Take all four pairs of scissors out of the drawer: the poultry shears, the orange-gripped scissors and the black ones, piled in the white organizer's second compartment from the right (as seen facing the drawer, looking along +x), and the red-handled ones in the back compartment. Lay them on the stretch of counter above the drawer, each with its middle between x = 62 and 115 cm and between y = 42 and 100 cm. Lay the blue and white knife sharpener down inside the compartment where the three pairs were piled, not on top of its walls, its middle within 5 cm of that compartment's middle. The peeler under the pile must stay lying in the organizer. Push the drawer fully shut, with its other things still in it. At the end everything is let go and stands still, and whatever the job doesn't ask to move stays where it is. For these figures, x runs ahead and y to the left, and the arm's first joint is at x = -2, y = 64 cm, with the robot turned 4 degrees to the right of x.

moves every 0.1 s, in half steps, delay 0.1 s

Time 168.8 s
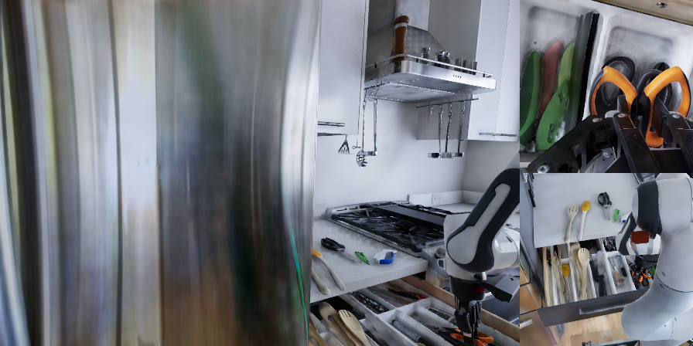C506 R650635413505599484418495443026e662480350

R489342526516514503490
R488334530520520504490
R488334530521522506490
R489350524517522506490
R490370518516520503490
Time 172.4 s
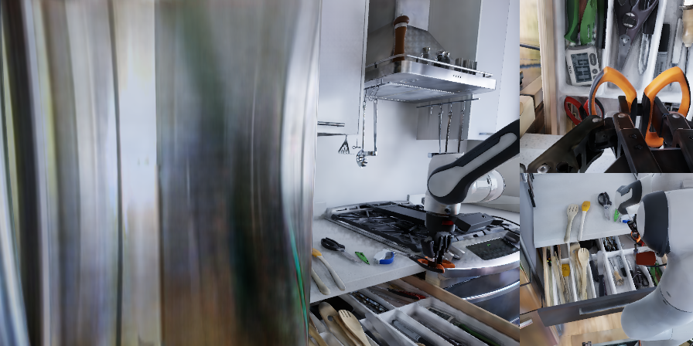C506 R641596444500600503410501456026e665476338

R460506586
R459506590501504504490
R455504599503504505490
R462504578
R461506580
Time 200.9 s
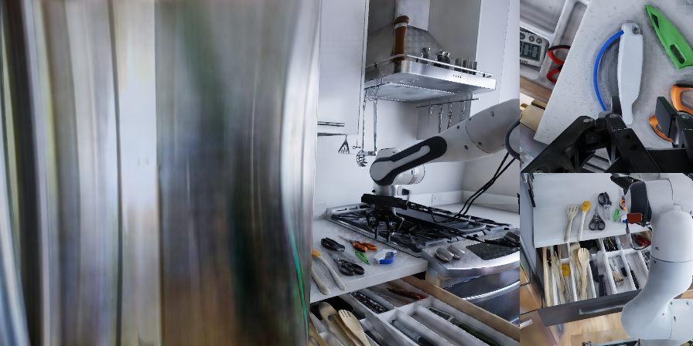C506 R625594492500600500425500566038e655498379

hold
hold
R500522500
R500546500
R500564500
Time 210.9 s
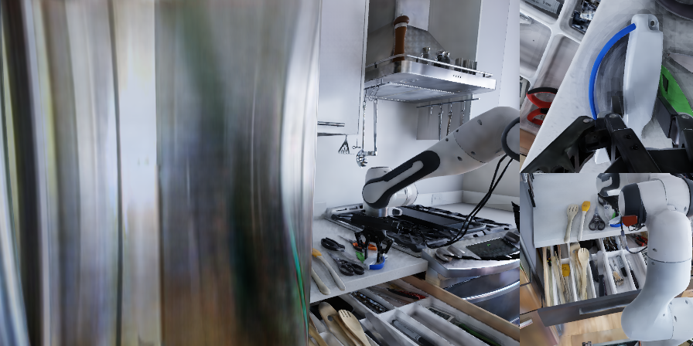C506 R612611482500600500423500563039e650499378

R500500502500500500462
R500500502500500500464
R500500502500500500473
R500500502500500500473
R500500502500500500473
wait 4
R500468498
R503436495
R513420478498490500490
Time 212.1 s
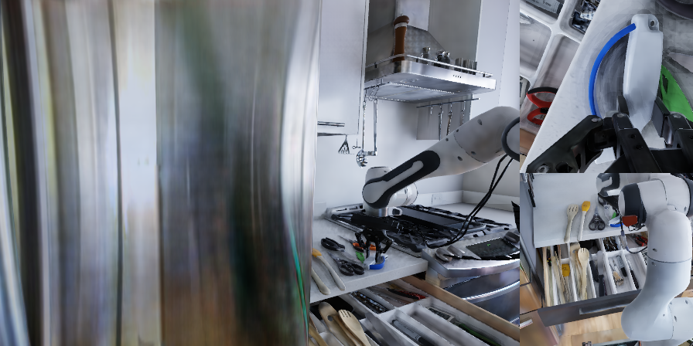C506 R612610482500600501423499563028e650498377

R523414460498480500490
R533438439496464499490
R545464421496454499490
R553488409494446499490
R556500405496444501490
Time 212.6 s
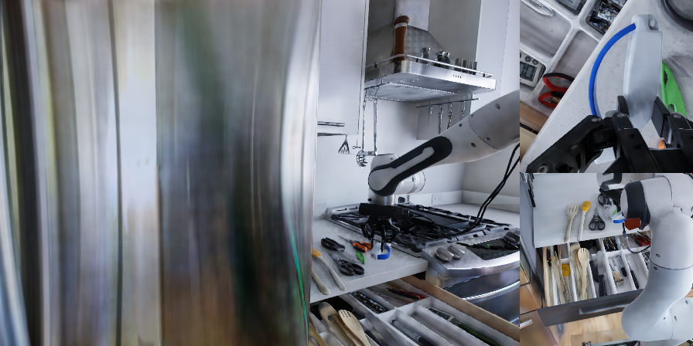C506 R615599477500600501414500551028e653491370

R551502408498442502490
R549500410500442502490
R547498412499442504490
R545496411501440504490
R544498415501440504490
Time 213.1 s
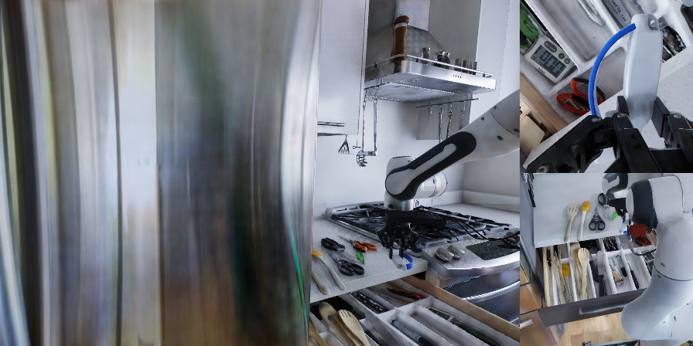C506 R624601463501600499402502519028e657484360

R542500417501442504490
R539508420501442504490
R534514425503442507490
R533530427503452507490
R533544429503462507490
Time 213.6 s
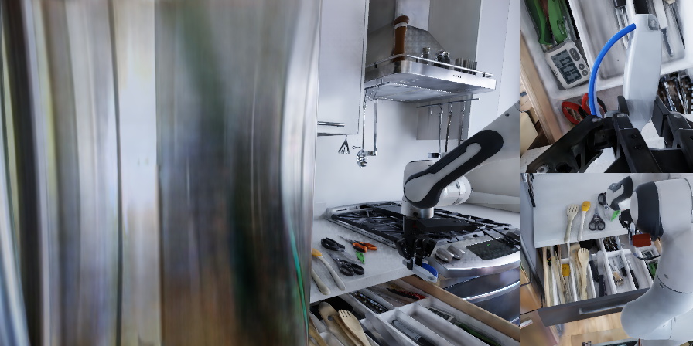C506 R632604450502600499401502485027e660480351

R532552431501470504490
R529560439501474504490
R523562449503478505490
R520558461503482505490
R516550471503484505490
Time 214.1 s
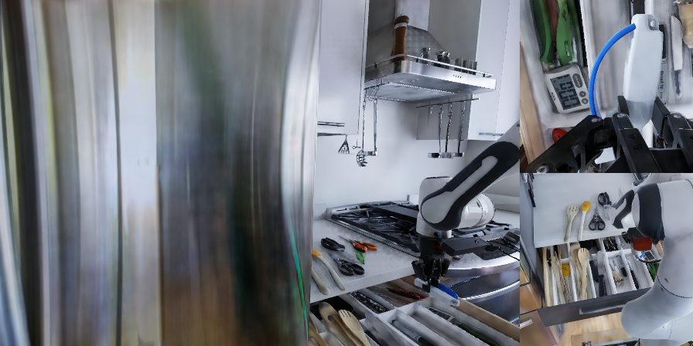C506 R638616438502600499405501469027e661478348

R511534484501488504490
R510530492501490504490
R509528498501492504490
R506528499501492504490
R506526499501492504490
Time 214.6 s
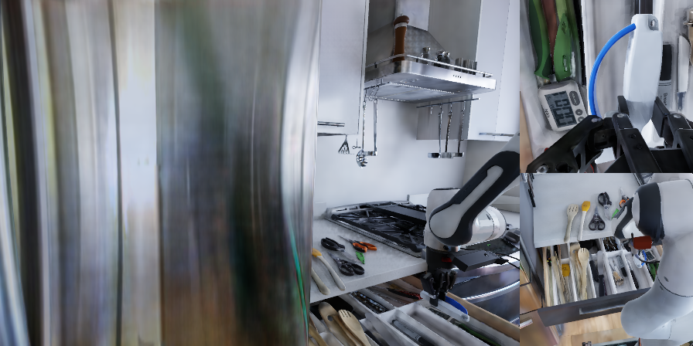C506 R640622433501600499407501464027e661479349

R506522501501492504490
R506520501501494504490
R505518503501494504490
R505518503501494504490
R505516505501494504490
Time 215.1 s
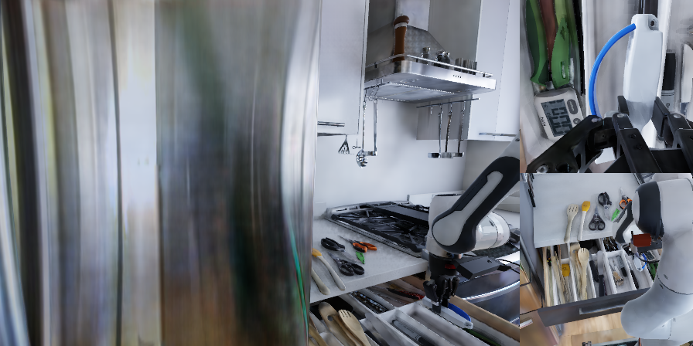C506 R641626431501600499408501461027e661479350

R503510507502496502490
R502506509
R502502511
R502502511
R502502511
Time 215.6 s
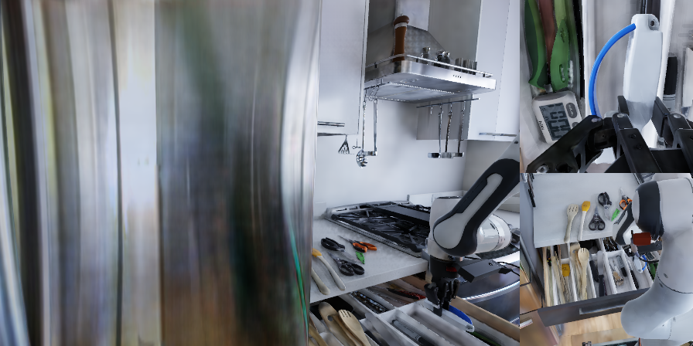C506 R641628431501600499408500461027e661480351

R500502508
R501502506
R497502504
R495500503
R493500503
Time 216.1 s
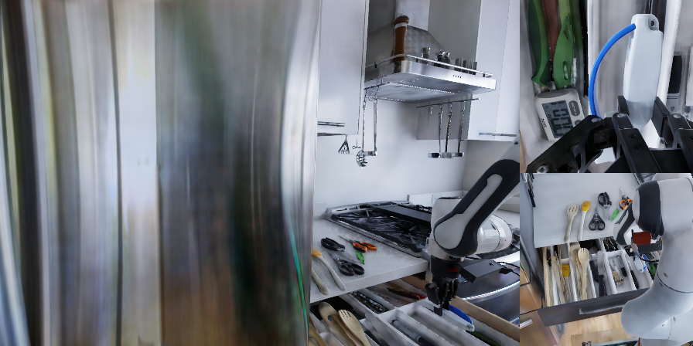C506 R642628432501600500409500460027e661480352

R495498503
R497498504
hold
hold
hold
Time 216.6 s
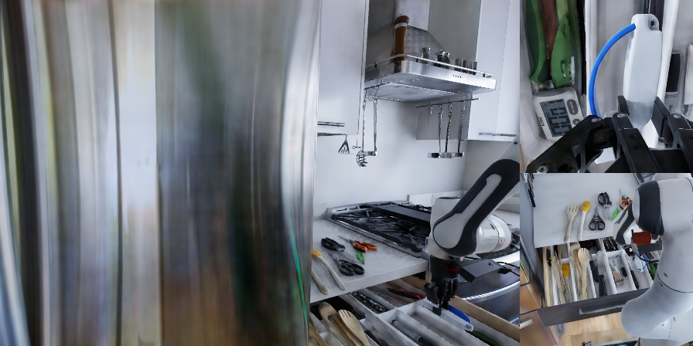C506 R641628432500600500409500460027e661480352

hold
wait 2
R497528504500498500490
R494548509500496500490
R493560513
R495564513
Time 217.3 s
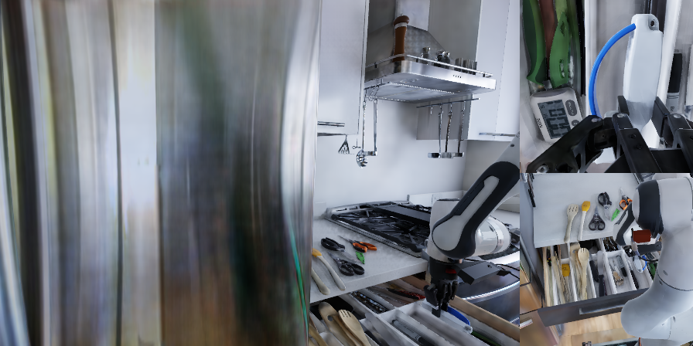C506 R641631432500600499409500459027e661481355

R498558512
R498548510
R500536508
R503528507
R503522507
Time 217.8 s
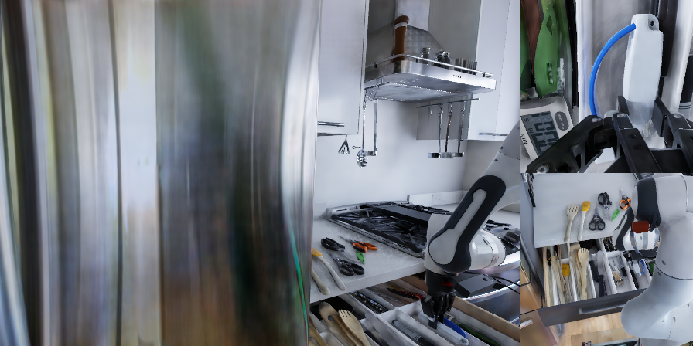C506 R640640433499600498409498459027e660486363

R503520505
R505520505
R505514505
R505514505
R504516503
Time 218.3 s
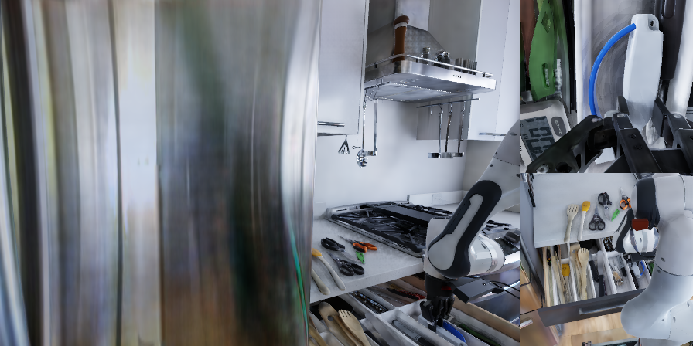C506 R640644433499600499409498459027e659487366

R504512503
R504510501
R502506500502498498514
R502504500502498498511
R502502500502498498511
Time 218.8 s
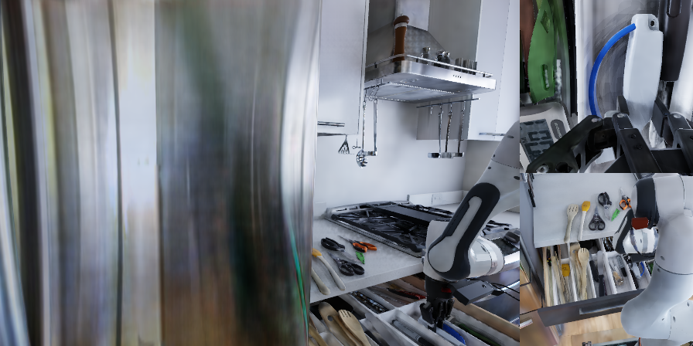C506 R640645434499600499409498459031e659488368

R502502500502498498505
hold
hold
R503502496
hold
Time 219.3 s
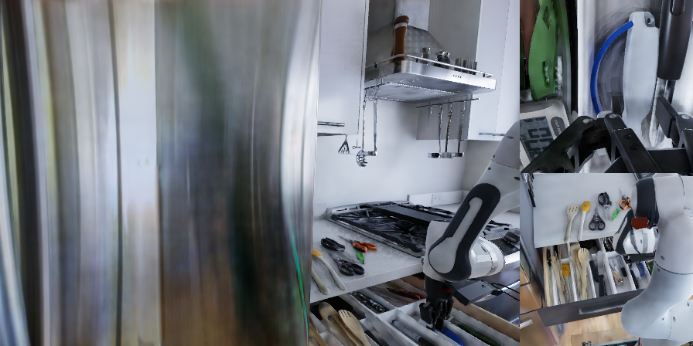C506 R640645434499600500410499457039e659488368

hold
hold
R499498496
hold
hold
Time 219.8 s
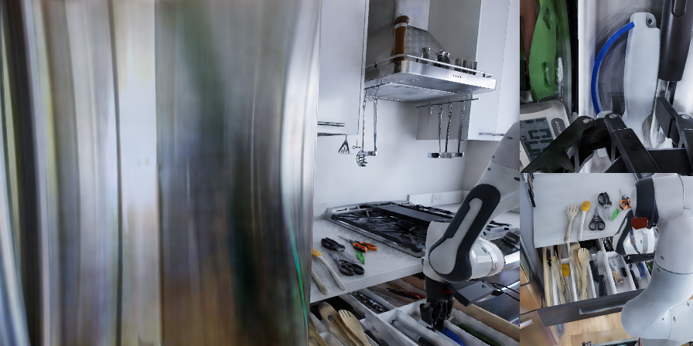C506 R640646434499600500410499457039e659489368

hold
hold
hold
hold
hold
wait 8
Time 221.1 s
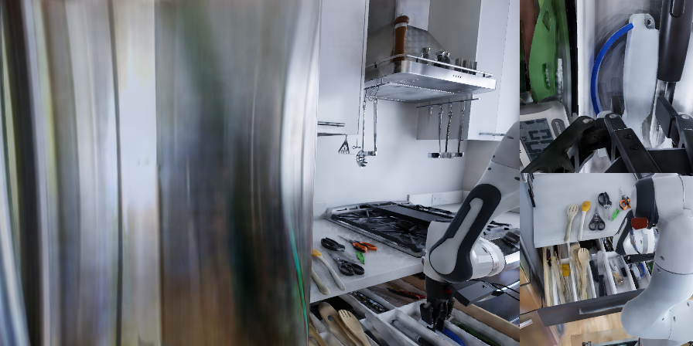C506 R640645434499600500409499458039e659488367

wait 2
R500474502
R500446502
R501426516504494501500
R501414525508490502500
R503426544515482505484
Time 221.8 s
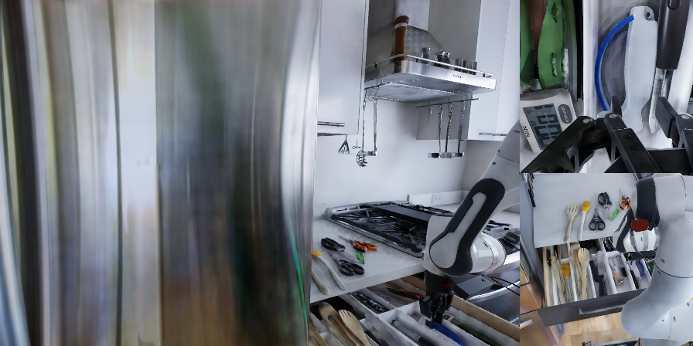C506 R640639436499600503409500458039e660486364

R505446556521474506484
R506464569525470509486
R505478577529468510500
R503492558521476508500
R501498555519478508500
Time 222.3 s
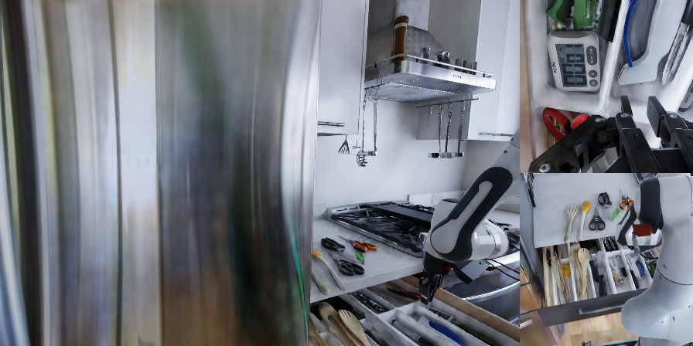C506 R641628448494598518416505445022e662483359

R497504553517480508500
R497504555517480508500
R498508549515484507500
R496508548513486507500
R495508546511488506500
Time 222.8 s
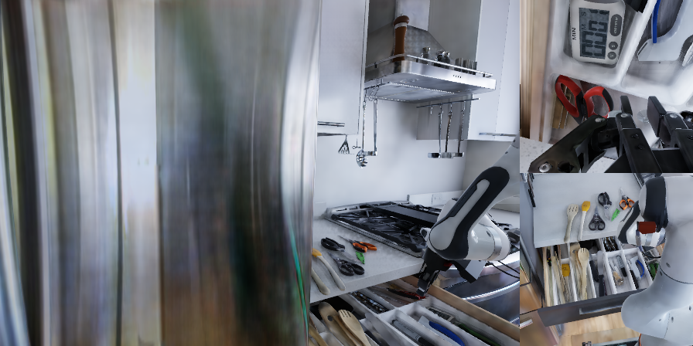C506 R641626455489595528422509438022e665484361

R493508544509488506500
R493508544509490506500
R493508544507490506500
R494508542507490506500
R494508542507492506500
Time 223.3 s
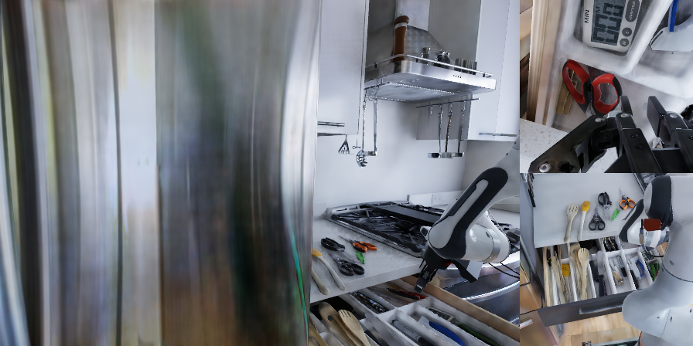C506 R642625459486594532426512434022e667485363

R495510536505494505500
R494512529503496505500
R493512525503496505500
R493510523
R493510523
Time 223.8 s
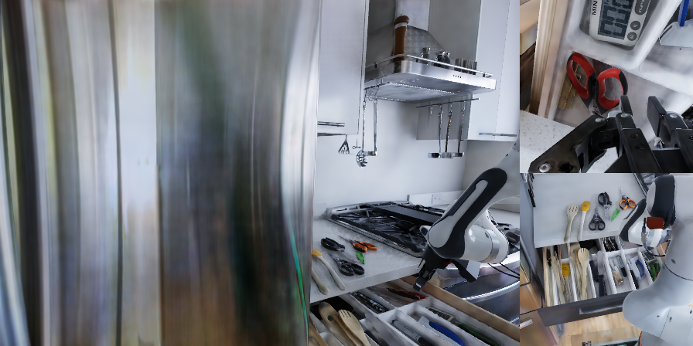C506 R642625461485593534428513432022e669485364

R494510521
R494510519
R495508515
R498506510
R499502504
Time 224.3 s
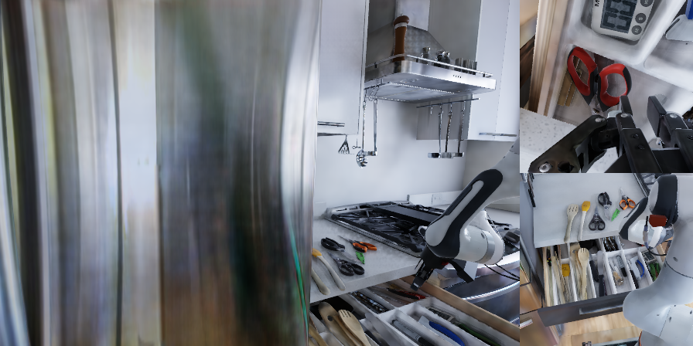C506 R641626463483592535428512432022e670487367

hold
R501496496
R501496496
R501496496
R503496496
R503496496
R503496496
R503496496
R503496496
R499518504
R496534511
R494548517
R490556520
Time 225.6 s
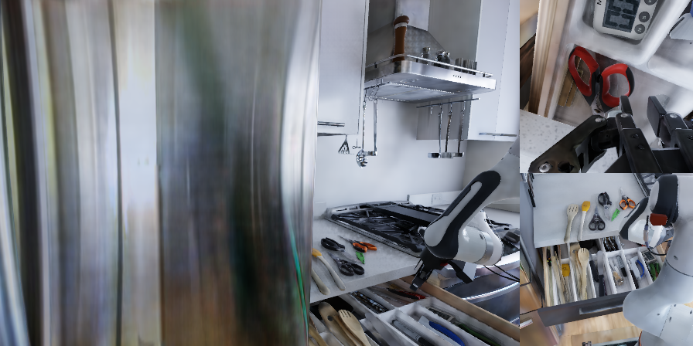C506 R641627464483592535428512432022e670488368

R487558524
R487552526
R489546524
R489536522
R490534520
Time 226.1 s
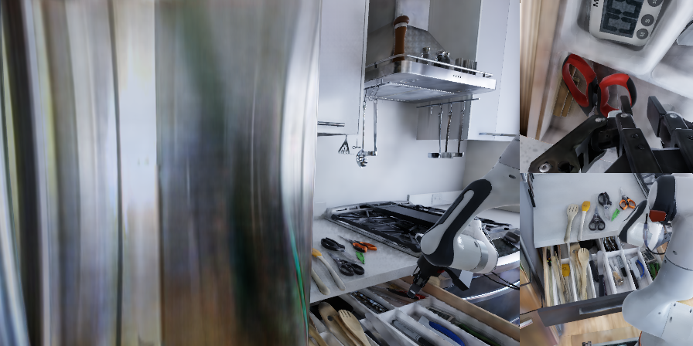C506 R640634466483592535428512432022e670492374

R490532518
R492532517
R492530517
R493530515
R493524513
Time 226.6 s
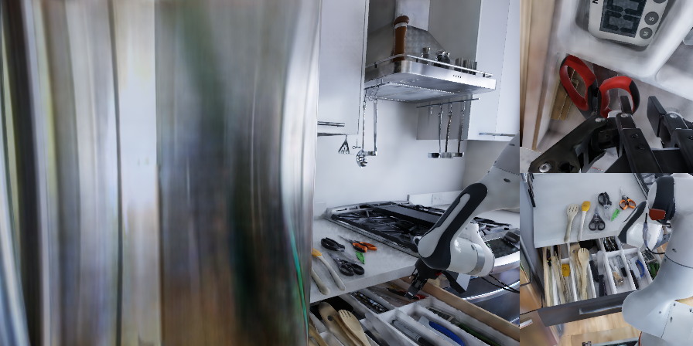C506 R640636467483592535427512432022e669494376

R494522511
R494518511
R494518511
R496518509
R496518509
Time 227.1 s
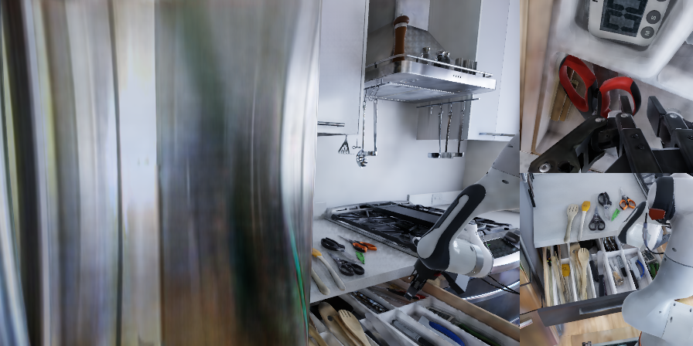C506 R639637468483592535428512432022e669495377

R496516507
R495512505
R497506504
hold
hold
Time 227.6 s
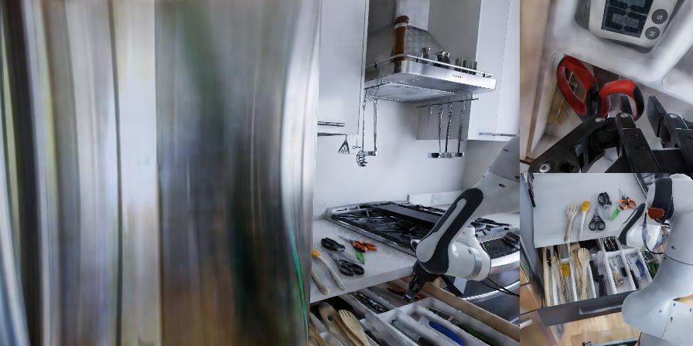C506 R639640469483592535429512431022e669497379

R500496500
R500496498
R500496498
R501496496
R501496496
R501496496
R501496496
R501496496
R501496496500500500478
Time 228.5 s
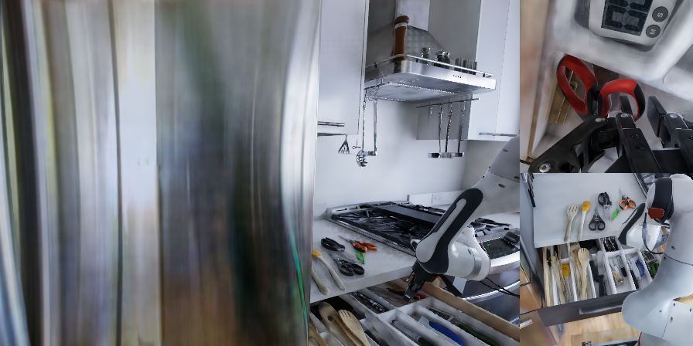C506 R639640469483592535428512432022e669497380

R501496496500500500478
R501496496500500500481
R501498496500500500490
R501498496498500500490
R501498496498500500491
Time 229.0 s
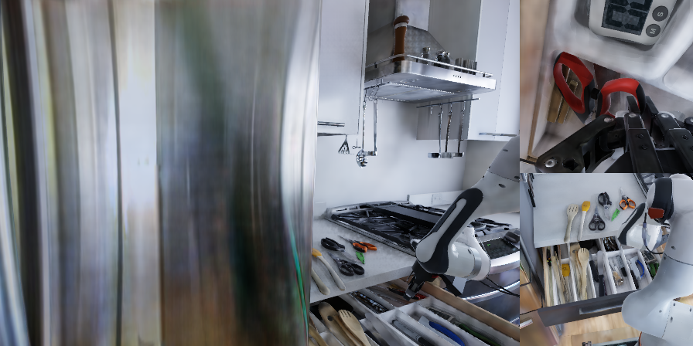C506 R639640469483592535428512432010e669497379

R501498496
R501498496
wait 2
R498478491
R497456485
R502440460494504499491
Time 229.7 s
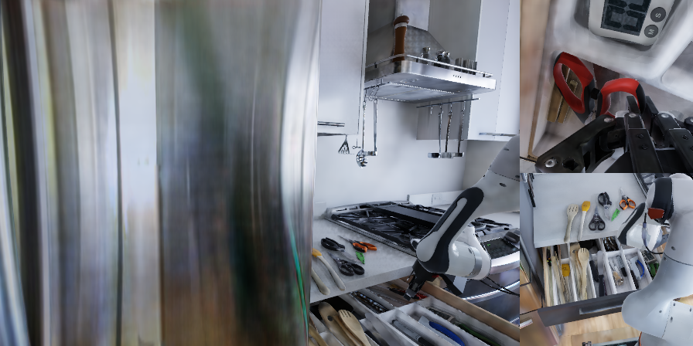C506 R639638469483592535428512432010e668496378

R505430434488508498491
R512434413483512494491
R514438401481514494491
R514444403483516494491
R514446403485516495491
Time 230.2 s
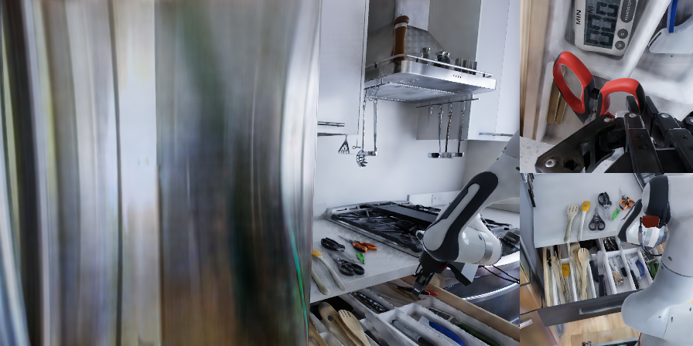C506 R640629458487595527425508435010e666486365

R513448405489516496491
R513448407491516496491
R510458433494510499491
R509446418493512496491
R507432404493518496491
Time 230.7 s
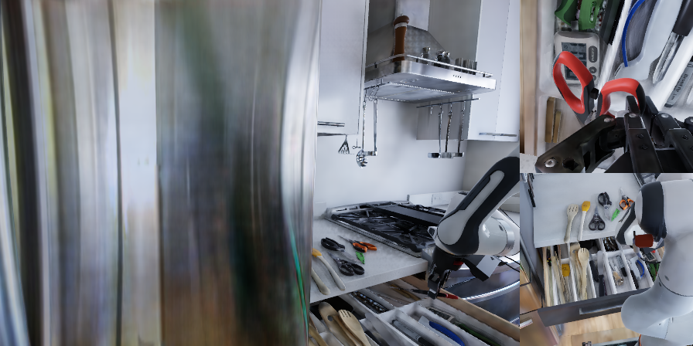C506 R642621441492597521419505441010e663478347

R497402403494520501491
R487372412499518504491
R474348439505516507491
R467334463508514510491
R466346479508512512491
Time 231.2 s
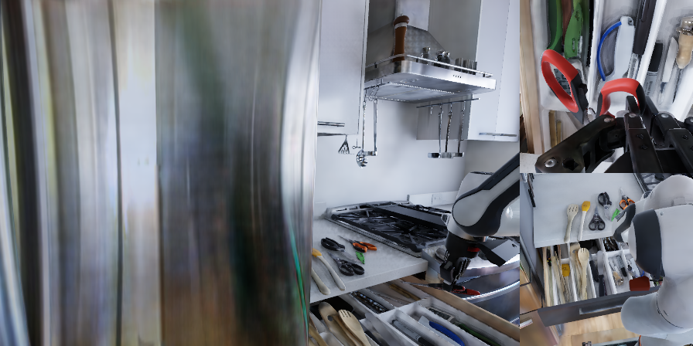C506 R641603427493598517413503451010e663475321

R466366489508510512491
R474412497506506509491
R480450506503502507491
R483478511
R487492514
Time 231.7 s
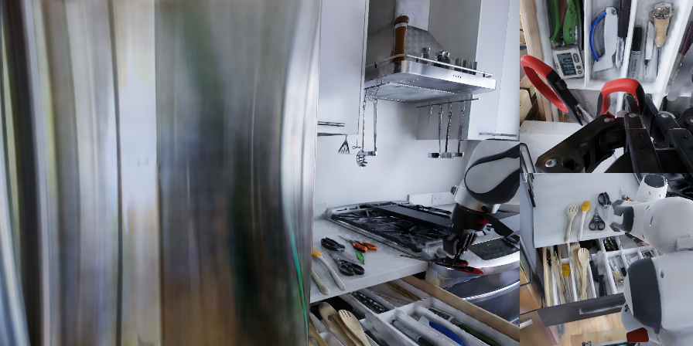C506 R638584423491597522410502456010e665477300

R487494516
R485494515
R487494516
R487496514
R492498511
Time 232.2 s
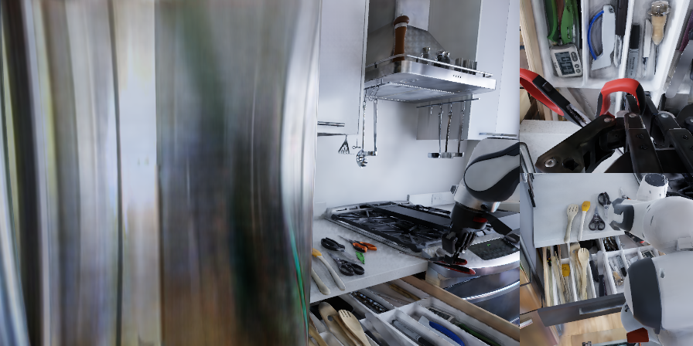C506 R637584424490597522410500457010e665477300

R496500507
hold
hold
hold
hold
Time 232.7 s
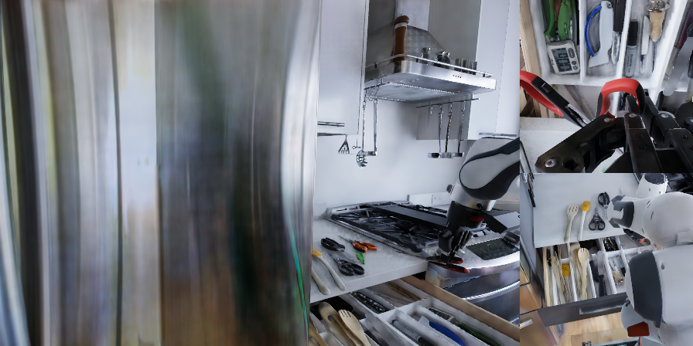C506 R636584425489597521410499456010e665477303

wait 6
R492498527504502503491
R483496556505502503491
R482498558505502503491
R476502579507504506491
R471508594507506506491
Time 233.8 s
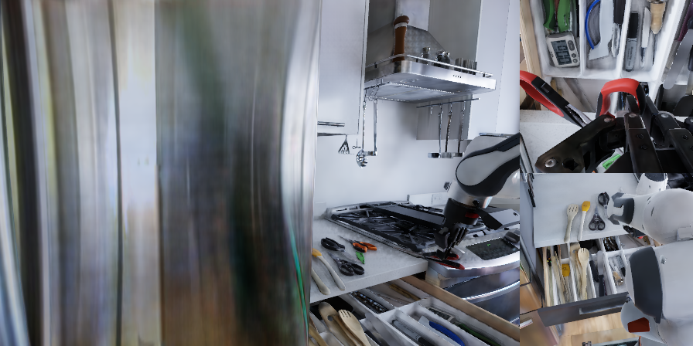C506 R635582429488597522410499456010e664476306

R466510607509506508491
R462512615509506508491
R460514618509508508491
R460514614509508508491
R462522607507508507491
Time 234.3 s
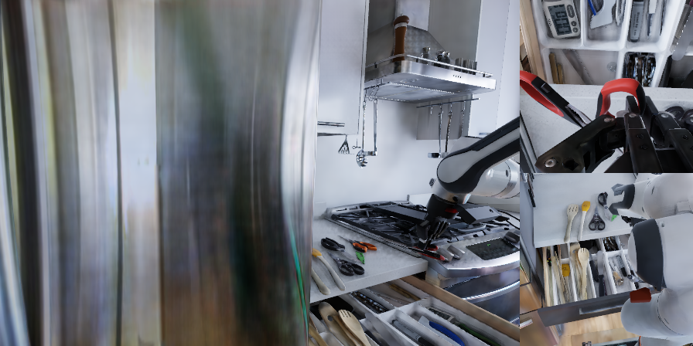C506 R630581444484595527410497457010e663474319

R464530599507508506491
R466542587507508506491
R468552577507508506491
R473554574507508504491
R475554572510508502491
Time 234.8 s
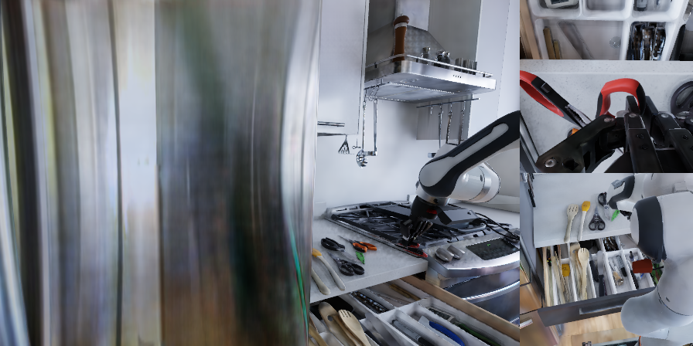C506 R626585458481593530409495458010e662475335

R479550575514508501491
R482548576516508501491
R487546575516508501491
R491544576516508501491
R490534557514506501491
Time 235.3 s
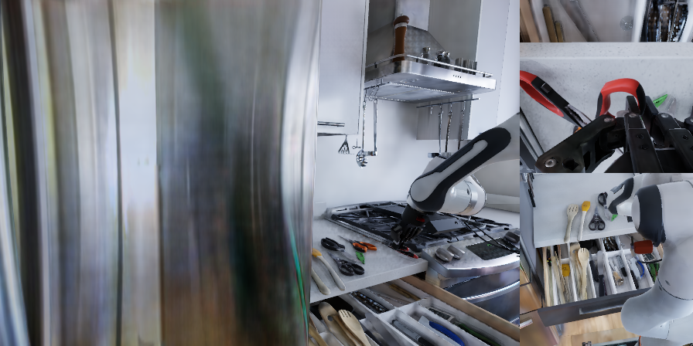C506 R624592469482591537408498461010e661478347

R495532554512506500491
R498530549512506502491
R499528547512506502491
R494524538510504502491
R495524534510504502491
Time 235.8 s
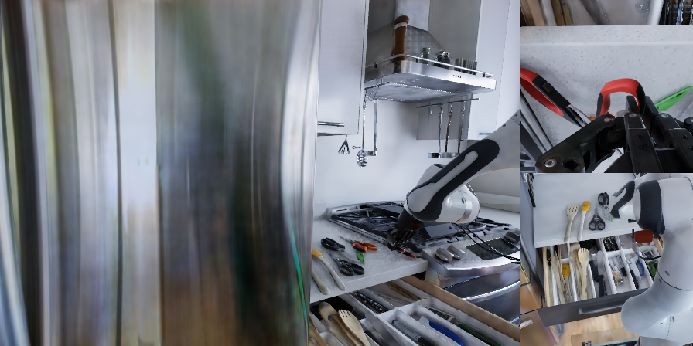C506 R626596477483589543407500463010e661481354

R494522529508504502491
R494522527508504502491
R492522527508504502491
R492522527508504502491
R490522527508504502491
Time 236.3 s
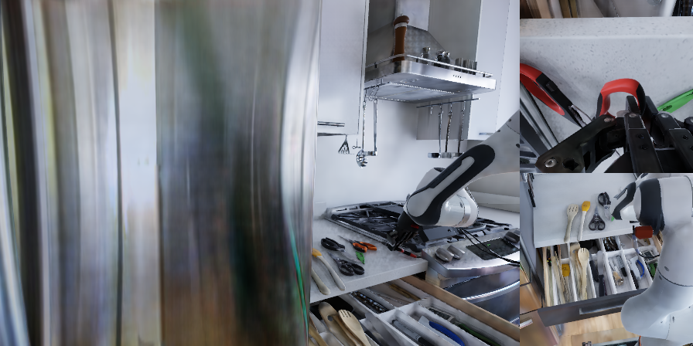C506 R628598480484587546407501464010e661482358

R487520522508504502491
R485518515506502501491
R482516511
R480514508
R480514506
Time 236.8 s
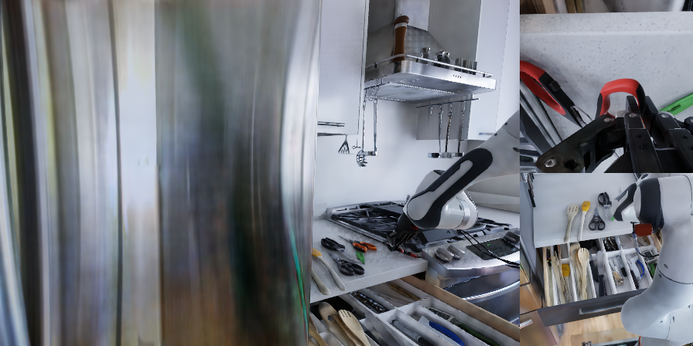C506 R629599483484587547406502465010e661483360

R480514506
R485512505
R489510504
R495506503
hold
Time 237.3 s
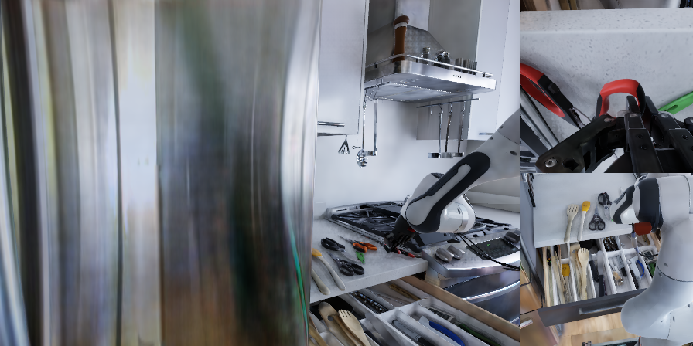C506 R626601483484586549406502465010e661484361

hold
hold
R502496498
R502496498
R502496498
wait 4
R511504508502500500491
R521510519504498501491
R529516526
R534524533
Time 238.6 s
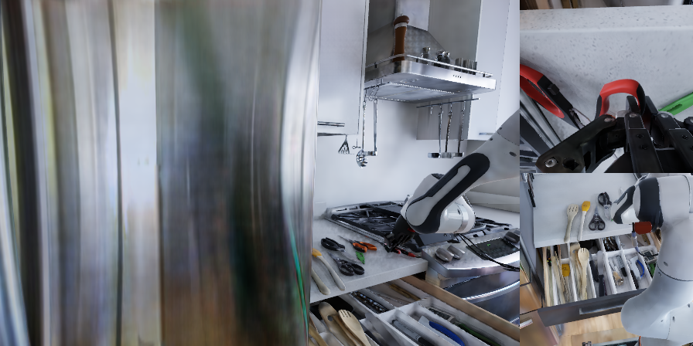C506 R628601484484585550406502466010e661485362

R530526535
R524526533504496501491
R516522530
R505522524503498495491
R498524518502500488491
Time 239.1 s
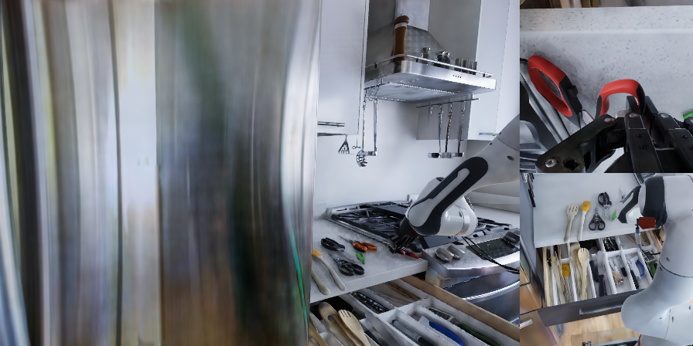C506 R634604489485585551406503466010e663487366

R491522513501500486492
R482522507501502486492
R480522506499504485492
R483522505499506484492
R489518504498504487492
